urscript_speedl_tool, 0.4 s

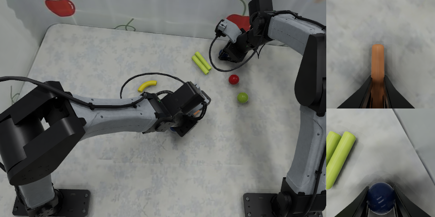R 210 676 509, -42 87 26, 55 2 84, 34. L 68 679 266, 37 87 31, 63 1 -77, 16. Camera 696, -1 92 40, 100 1 0

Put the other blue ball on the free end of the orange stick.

speedl(in_tool([0.050, -0.002, -0.084, -0.03, 0.04, -0.05]), a=5) # right
rq_move(255) # right
speedl(in_tool([0.009, 0.000, -0.014, 0.00, 0.00, 0.00]), a=5) # left
rq_move(255) # left
